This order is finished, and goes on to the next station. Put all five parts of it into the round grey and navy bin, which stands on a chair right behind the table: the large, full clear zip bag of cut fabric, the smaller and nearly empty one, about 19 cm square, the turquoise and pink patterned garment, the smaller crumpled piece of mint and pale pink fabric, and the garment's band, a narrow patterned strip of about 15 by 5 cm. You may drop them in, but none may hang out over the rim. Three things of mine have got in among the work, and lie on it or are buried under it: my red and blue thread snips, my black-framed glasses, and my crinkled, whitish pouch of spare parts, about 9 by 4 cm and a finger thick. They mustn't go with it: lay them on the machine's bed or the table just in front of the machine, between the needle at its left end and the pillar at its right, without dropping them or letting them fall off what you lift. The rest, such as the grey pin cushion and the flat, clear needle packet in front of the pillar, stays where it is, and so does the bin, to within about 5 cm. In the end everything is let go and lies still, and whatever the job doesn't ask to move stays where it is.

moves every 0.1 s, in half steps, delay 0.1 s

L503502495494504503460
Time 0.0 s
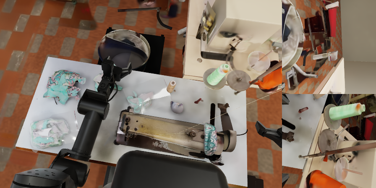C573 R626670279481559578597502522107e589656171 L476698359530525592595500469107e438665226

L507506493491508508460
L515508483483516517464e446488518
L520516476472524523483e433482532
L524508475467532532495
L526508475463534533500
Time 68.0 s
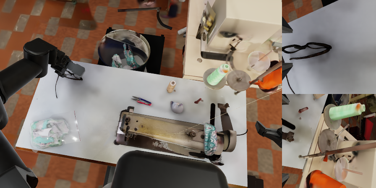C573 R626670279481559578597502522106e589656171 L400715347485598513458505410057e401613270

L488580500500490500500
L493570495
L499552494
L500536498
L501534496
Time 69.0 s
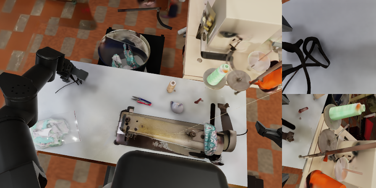C573 R626670279481559578597502522106e589656171 L399731347485598512462505408059e413624274

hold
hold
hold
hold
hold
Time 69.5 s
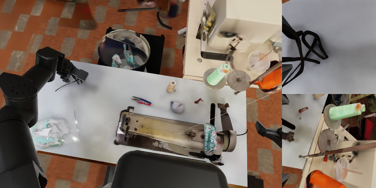C573 R626670279481559578597502522106e589656171 L399731347485598512462505408059e413623274

L498494500
L496486501
L492478501
L492476503
L492476503
L492476503
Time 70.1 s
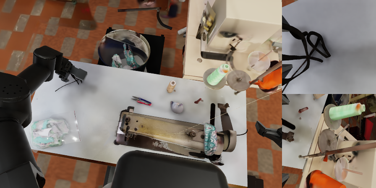C573 R626670279481559578597502522106e589656171 L398728347485598512462505408059e410621273

L492476503
L492478503
L496486503
L496492503
L498496500
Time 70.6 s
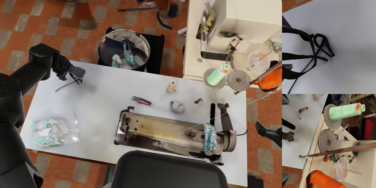C573 R626670279481559578597502522106e589656171 L397724347485598512462506408059e407618272

L498496500
L498498500
L498498502
hold
hold
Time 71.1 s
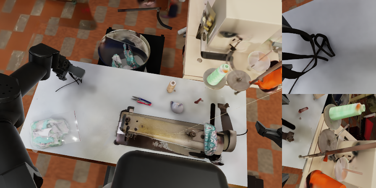C573 R626670279481559578597502522106e589656171 L397723347485598512462505408059e406618272

hold
L494500499
L488500500504500499500
L480500500
L477502496504500499500
L477504496504500499500
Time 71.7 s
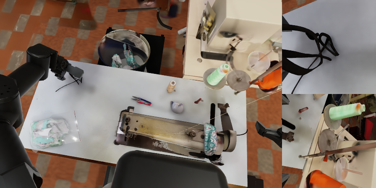C573 R626670279481559578597502522106e589656171 L395723347485598514461508408059e405618272

L475504496504500499500
L475504496504500499500
L475502496504500501500
L477502496504500501500
L481504495504500499500
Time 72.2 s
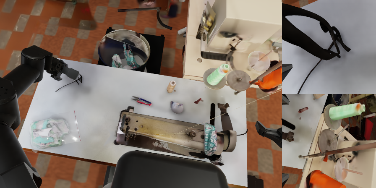C573 R626670279481559578597502522106e589656171 L389723347486597518461511409059e404618270

L489504496
L491502496
L497502496
L498502498
hold
hold
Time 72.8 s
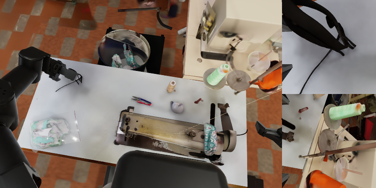C573 R626670279481559578597502522106e589656171 L388723347486597519461513409059e402617269

hold
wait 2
L502486500500496498505
L502472498500490498505
L500436502501480494500
L504408501501474492500
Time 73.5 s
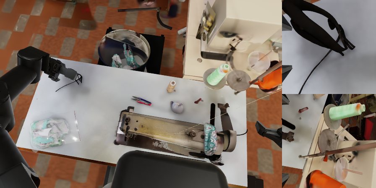C573 R626670279481559578597502522106e589656171 L388719345486598517468512406063e399614267

L505400505502468489500
L511410504502466489500
L516432501500456490500
L522448500500448490500
L528464497502444489500
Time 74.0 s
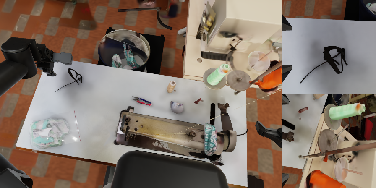C573 R626670279481559578597502522106e589656171 L390700345489599512506513401063e392606263

L528472497502442489500
L526480497500442490500
L528486499500444490500
L528490497500442490500
L528492495500442490500e521522516
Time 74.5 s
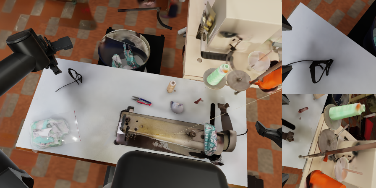C573 R626670279481559578597502522106e589656171 L395696343492599507553511416063e394606265

L526494497500442490500e523526516
L528500495500440488500
L526500495500442488500
L526500495500442488500
L527502493500440488500
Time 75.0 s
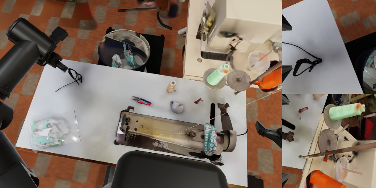C573 R626670279481559578597502522106e589656171 L401695342497600505591505459063e400612270

L531502492500438488500
L533504492499440486500
L525498493500436488500
L523496494498436488500
L527500491498436486500
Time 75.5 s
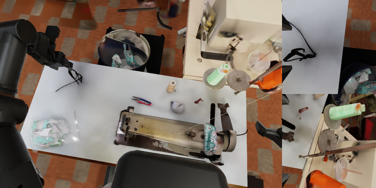C573 R626670279481559578597502522106e589656171 L406695341501600505600499499063e405616272

L525502489498448486500
L516506487496458489500e484530470
L506508487497478492500e482512479
L487508486496496503500
L495500497
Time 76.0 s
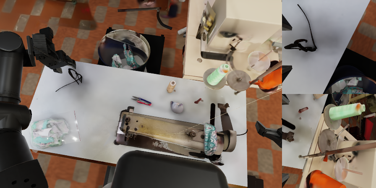C573 R626670279481559578597502522106e589656171 L410695340506600505596493528063e404622268

hold
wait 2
L500514502
L501530504
L503548504
L505554505
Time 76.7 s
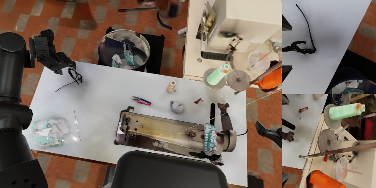C573 R626670279481559578597502522106e589656171 L409701340506600505596492528063e406622269

L505554503
L505550503
L505540503
L505532503
L505526503
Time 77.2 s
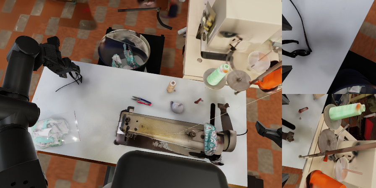C573 R626670279481559578597502522106e589656171 L410712341506600505596492528063e410623272

L503524504
L502514502
L502504502
hold
hold
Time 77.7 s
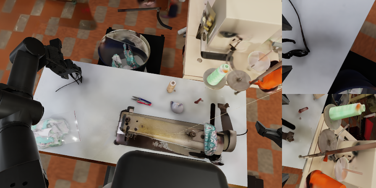C573 R626670279481559578597502522106e589656171 L410716341506600505596493528063e412623274

hold
L502500502500500502494
L502500502500500502494
L504500501500500500489
L500500500500500500489
L500500500500500500489
L498500500500500500489
